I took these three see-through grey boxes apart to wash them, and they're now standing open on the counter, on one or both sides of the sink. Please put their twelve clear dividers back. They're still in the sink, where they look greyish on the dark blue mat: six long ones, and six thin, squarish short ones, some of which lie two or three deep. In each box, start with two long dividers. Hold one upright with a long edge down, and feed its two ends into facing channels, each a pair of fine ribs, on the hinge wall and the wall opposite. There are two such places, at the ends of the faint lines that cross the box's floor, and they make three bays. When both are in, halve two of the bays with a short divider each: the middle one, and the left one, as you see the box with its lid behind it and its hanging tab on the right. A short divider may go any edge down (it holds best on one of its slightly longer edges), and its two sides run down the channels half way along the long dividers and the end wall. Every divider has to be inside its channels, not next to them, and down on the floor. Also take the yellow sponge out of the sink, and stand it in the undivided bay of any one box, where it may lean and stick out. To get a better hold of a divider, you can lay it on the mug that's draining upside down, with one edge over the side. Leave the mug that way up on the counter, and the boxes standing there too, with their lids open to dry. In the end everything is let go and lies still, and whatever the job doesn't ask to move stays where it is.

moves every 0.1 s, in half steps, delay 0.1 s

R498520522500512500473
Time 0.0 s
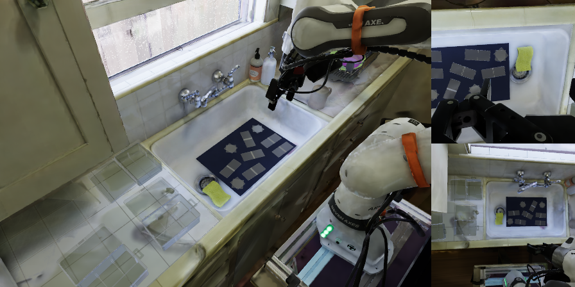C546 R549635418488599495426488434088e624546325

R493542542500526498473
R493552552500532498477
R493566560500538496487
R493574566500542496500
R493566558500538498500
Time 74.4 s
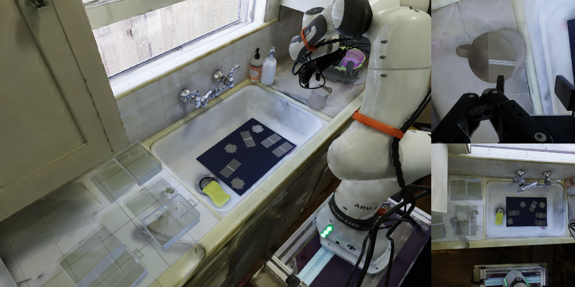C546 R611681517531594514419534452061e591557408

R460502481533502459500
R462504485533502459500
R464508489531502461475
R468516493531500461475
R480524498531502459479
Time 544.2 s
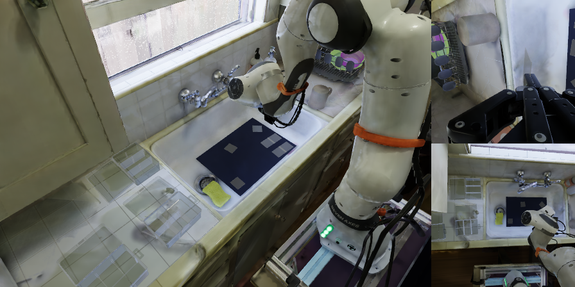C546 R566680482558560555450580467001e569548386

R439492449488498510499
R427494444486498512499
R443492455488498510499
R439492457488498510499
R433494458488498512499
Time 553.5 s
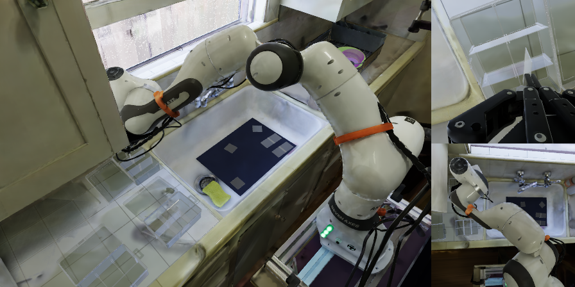C546 R419693425491599508408495461001e535587398

R528486501502558498499
R530486501500558496499
R534486501500558496499
R534486501500558496499
R530492499500548496499
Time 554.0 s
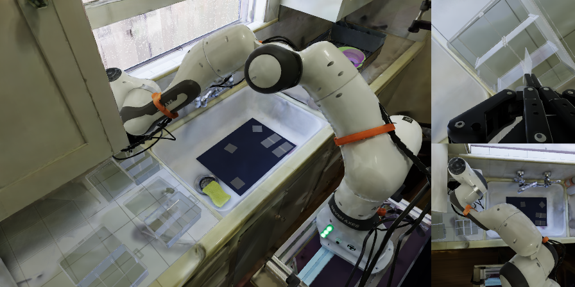C546 R421692426494599510400495493001e535586396

R528496497500538496499
R524498495500524496499
R520498494500514498499
R518496494500508498499
R516498492
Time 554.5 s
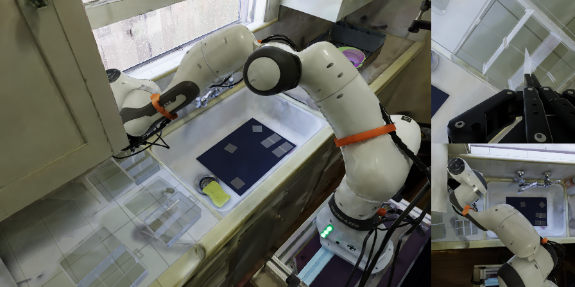C546 R422693427497599512401495512001e534585394

R516502492
R516506490
R514508490
R512510492
R510514492
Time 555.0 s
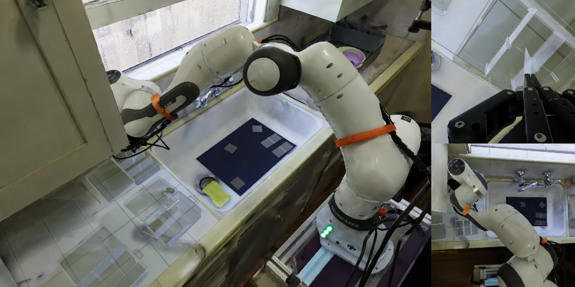C546 R423694427498599512401496513001e534586394

R508518492
R506522492
R504526492
R502528492
R500528494
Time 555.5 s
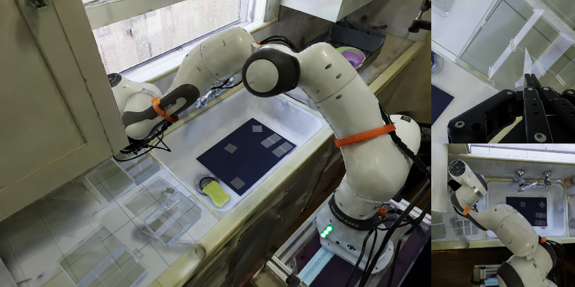C546 R425698426499599512401498513001e533587395

R498526496
R498524498
R494518502
R490512504
R486506508
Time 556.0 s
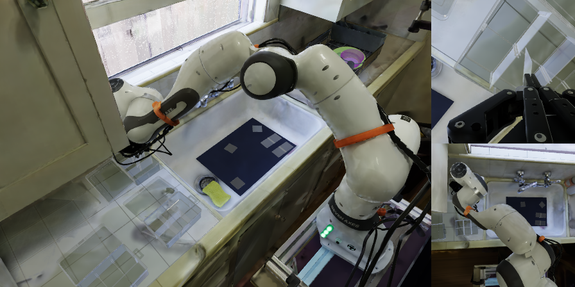C546 R425701426499599511401498513001e533588395

R482504510
R480502512
R480504512
R484504510
R488504506
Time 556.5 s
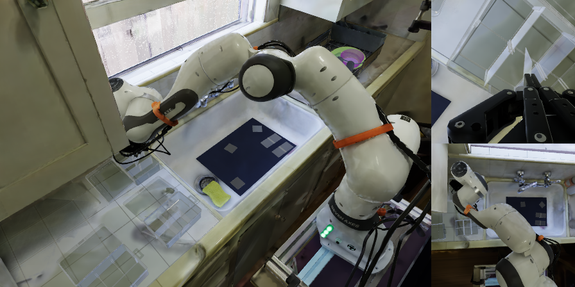C546 R423702428498599511401496514001e532590395

R494502502
R496502500
R502498492
R508494486
R512486482
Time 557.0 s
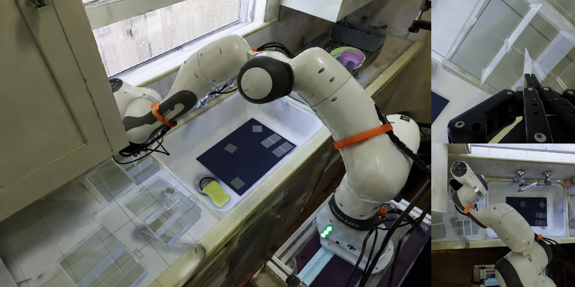C546 R422702428498599512401496514001e532591395

R516478482
R518464486
R518452488
R520442488
R522440489
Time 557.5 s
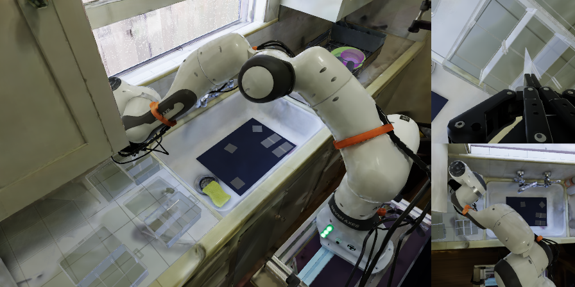C546 R421698427497599513401495514001e532589394

R524448487496488498499
R524458485496476496499
R522474485496462496499
R522484485496452496499
R522492487496446498499
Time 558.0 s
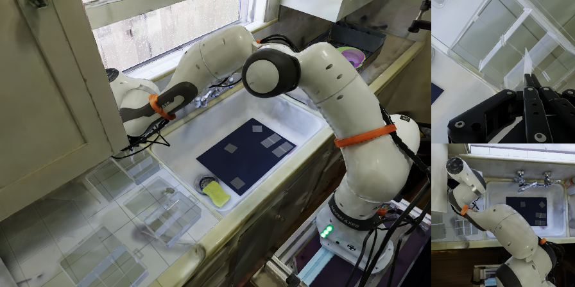C546 R421692427496599512400496500001e533585394

R520494488496442498499
R516492490498440500499
R512492492500438502499
R508492492500438502499
R508494492500438502499
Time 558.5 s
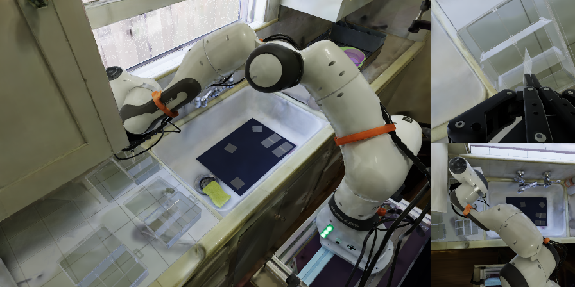C546 R422692426494599509405497470001e535585396

R506496490500440502499
R504498490500440504499
R502502492498450504499
R502506492498462504499
R502508494498476504499
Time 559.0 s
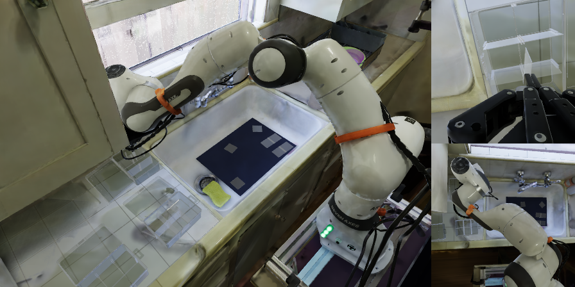C546 R422691425492600506421498439001e537585398

R502510494500484504499
R500508494500490504499
R500504494500492504499
R500500494500494504499
R500498496500494506499
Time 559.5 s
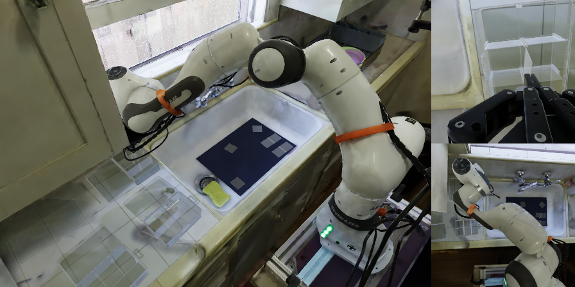C546 R422693425492600506424498436001e537586399

R500496496500494506499
R500498496500494504499
R504498496
R504498498
R504498498
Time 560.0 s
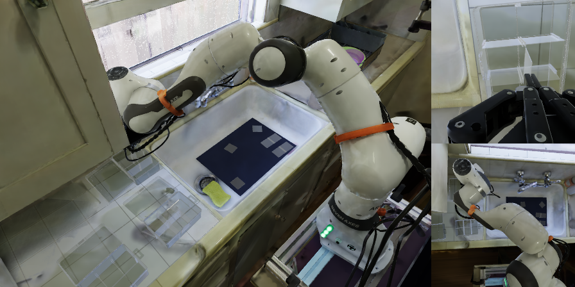C546 R422693425491599505425496434001e538586400

R504496500
R504496500
R504496500
R502494500
R502494500
R502496502
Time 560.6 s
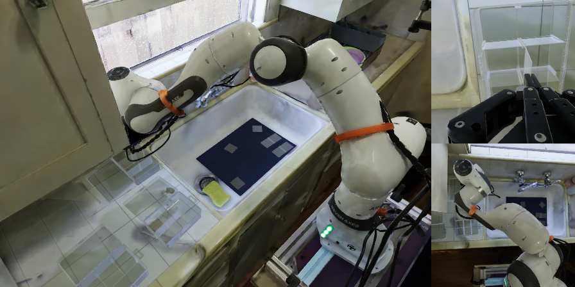C546 R422693424490599505426496433001e538585400

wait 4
R500502504
R498504506
R498504506
R498506504
R496504502
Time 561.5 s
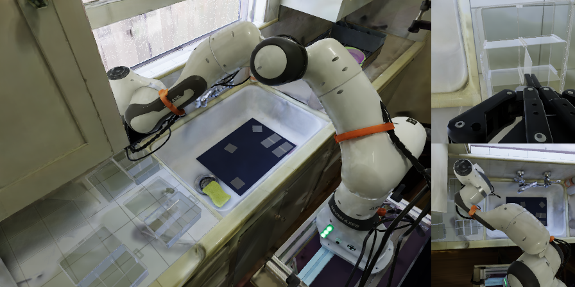C546 R422693425490599505425496433001e538585400

R496504502
R496504502
R496504502
R496504500
R494504500
R494502500
R494502500
R494502500
R494502500
R494502500
R496502500
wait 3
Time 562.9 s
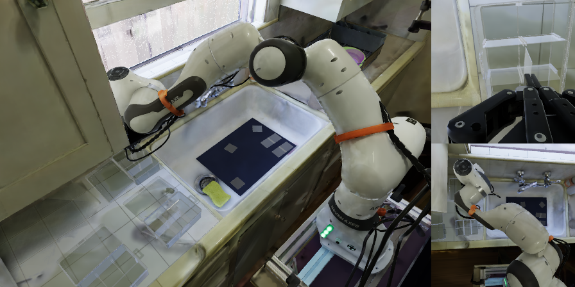C546 R422693425490599506425496434001e538586400

hold
hold
hold
R500502498
R500504498500496500499
R500504498
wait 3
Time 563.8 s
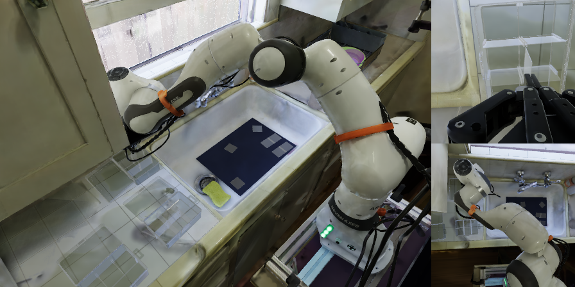C546 R422694425491599505426497433001e538586400

hold
hold
R498504502
hold
hold
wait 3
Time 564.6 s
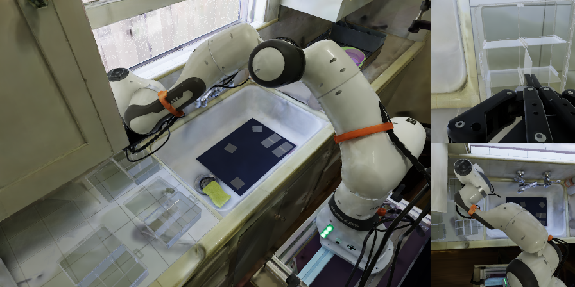C546 R421695425490599505426497432001e537586400

hold
hold
hold
hold
R500502500
hold
hold
hold
hold
hold
R498502498
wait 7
R502502500
hold
hold
hold
hold
R502502500
R502504498
R502504498
R502504498
hold
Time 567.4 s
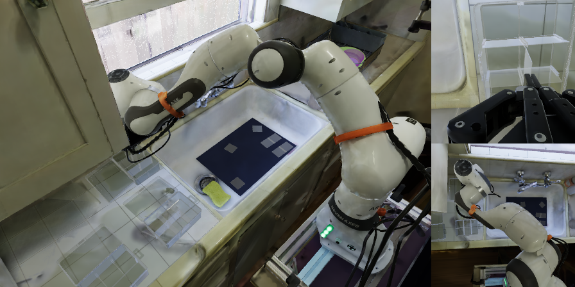C546 R421695425490599505427496432001e537587400

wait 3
R502502500
R502504500
R502506500
R502506500
R500506500
hold
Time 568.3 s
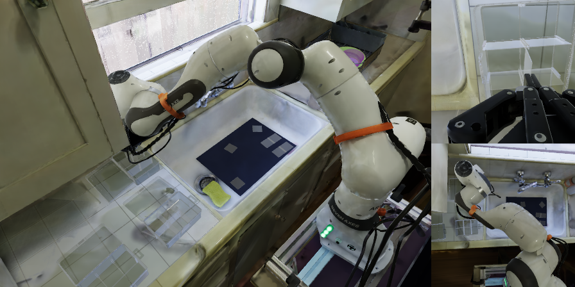C546 R422697425490599505427497432001e537587400

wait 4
R498502500
R498504500
R498506500
R498508500
R498506500
R498504502
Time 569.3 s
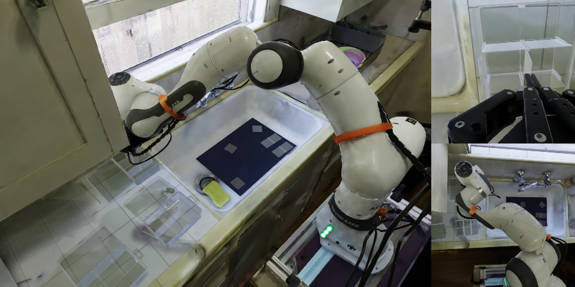C546 R422698425490599505426497432001e537588400

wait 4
R498504502
R498508502
R498514502
R498516500
R498518500
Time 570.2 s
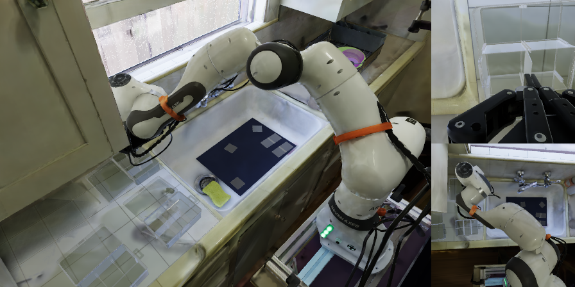C546 R422699425490599505426497432001e537589401

R498518500
R496518500
R496518500
R496516502
R496516502
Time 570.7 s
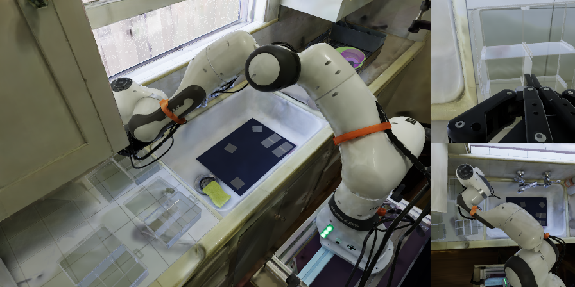C546 R422703425490599505427497432001e536590401

R496512502
R494506502
R494502502
R494500502
R494500502
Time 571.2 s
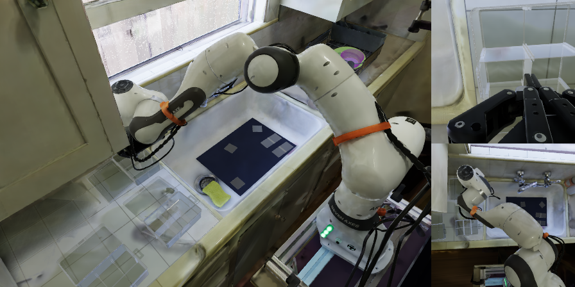C546 R422704424490599505427496432001e536591401

R496500502
R496500502
hold
hold
hold
hold
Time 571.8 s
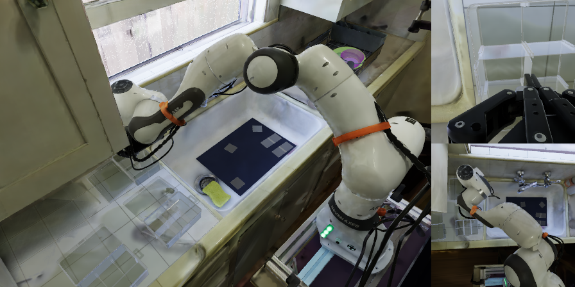C546 R421704425490599505426496432001e536591401

hold
hold
R504500500
R506502500
R506502500
R506502500
R506502498
R506500498
R504500498
R504500498
R504500498
R504500498
R504500498
R504500498
R504500498
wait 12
R500500500
R500502500
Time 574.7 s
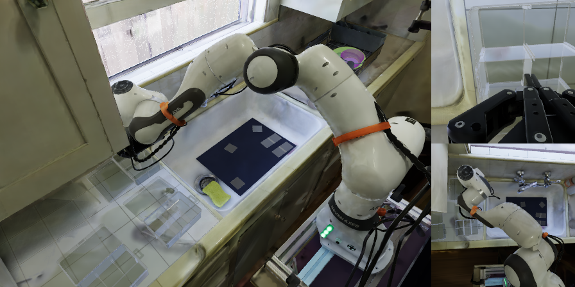C546 R422705425491599505426497432001e536591401

R500506500
R498508500
R498506500
R498506500
R496506500
R496504500
R496504500
R496504500
R496504500
R496504500
R496504500
R496504500
R496504500
R496504500
R496504500
R498504500
hold
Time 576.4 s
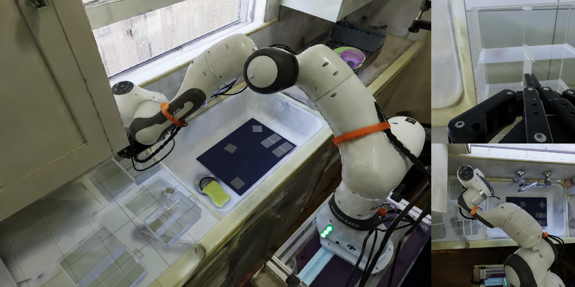C546 R422705425490599505426496432001e536592401

hold
R498502500500500500517
R498502500500500500517
R498502500500500500515
R498500502500500500505
R498496502
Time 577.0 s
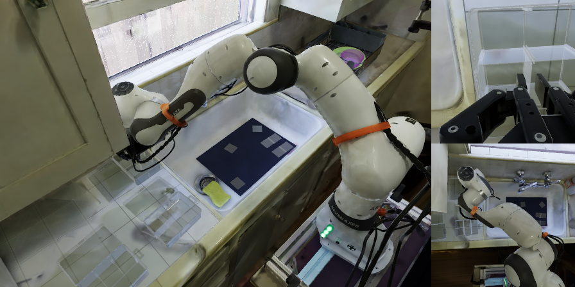C546 R423706424490599505426496432018e536592401

R496496502
R496496502
R498496502
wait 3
R498478500
R498458500
R490442502
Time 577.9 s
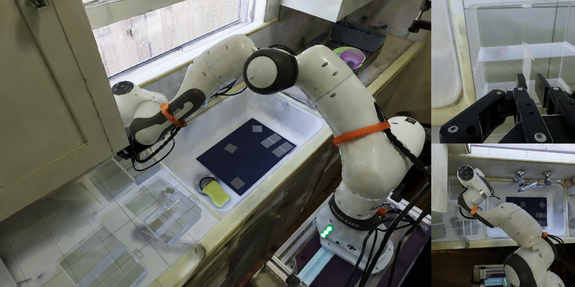C546 R421705425489599506426496433018e535592401

R486432502
R482430504
R476432503
R484452500
R492472496494498496500
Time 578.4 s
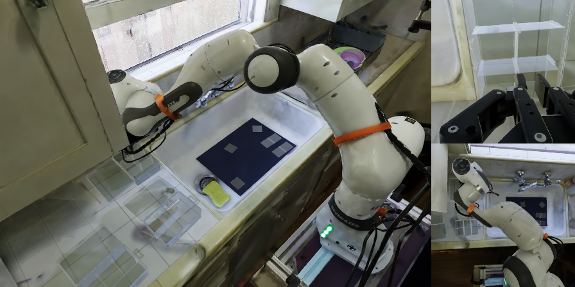C546 R416693427489599508425497434018e535590399

R502488492494496496500
R508498492494496496500
R508502492494496496500
R508502492494496496500
R506500494494496498500
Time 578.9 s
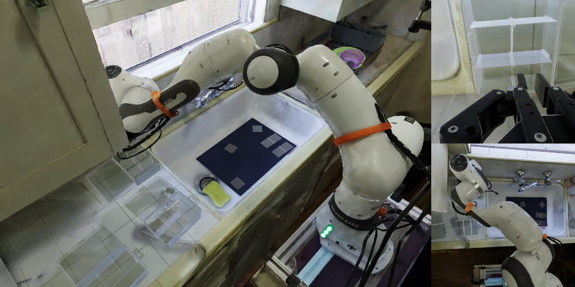C546 R416692427490599507425497433018e534590398

R504498498
R502500500
hold
hold
hold
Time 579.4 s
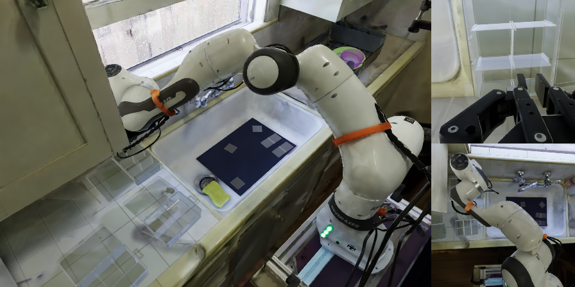C546 R416692427490599505426496432018e534590399

hold
hold
hold
hold
hold
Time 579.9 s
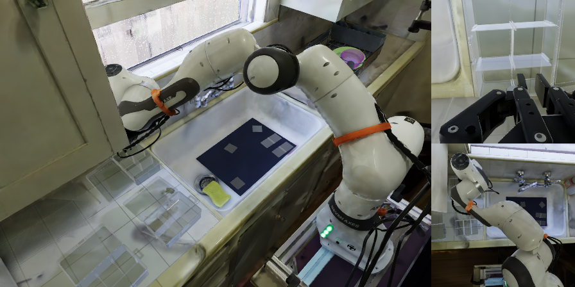C546 R416692426490599505426496433018e535590399

hold
R530504497502500500540
R560508495500498498540
R588512494502498498539
R582504498502498500529
R594500496504496500520
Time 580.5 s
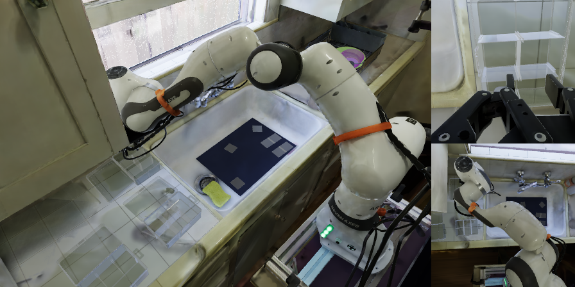C546 R421695426491600503427495432046e537588401

R602498492506496498510
R614498489506496498500
R598496490508496498500
R602496492508496498500
R606498492508496498500
